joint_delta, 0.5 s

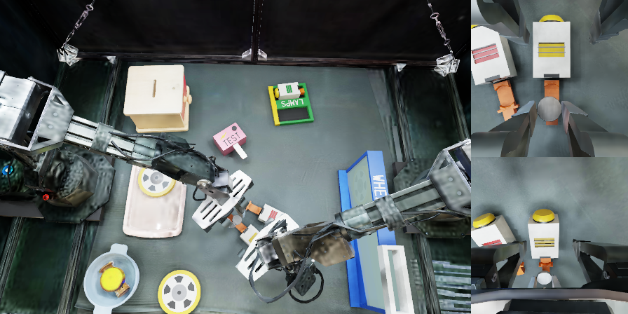R joints 20 24 2 -10 57 -112, -134 -14 52, 10 15 -98, -75 67 2, 56. L joints -4 15 21 -15 39 -134, -79 36 49, -20 -25 -95, -75 66 -2, 23. Camera -201 28 784, 36 2 -93, 4 -100 -1

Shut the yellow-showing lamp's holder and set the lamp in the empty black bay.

R497517517497478505501 L497522498495488504477
